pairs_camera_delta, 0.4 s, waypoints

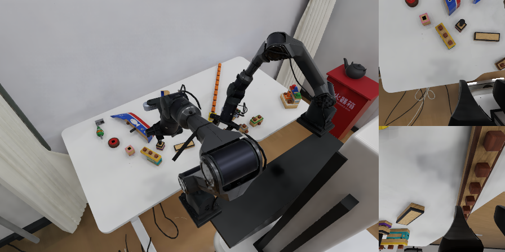R 140 41 1103, -27 88 40, 83 42 -35, 44. L -79 31 803, -20 41 89, 90 -28 33, 37. Camera 932, 0 -64 -77

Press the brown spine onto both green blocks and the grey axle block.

R: position x=-14 y=+46 z=+18 rotation rx=+0.1 ry=-0.1 rz=-0.5 grip=-1 | L: grip=-1
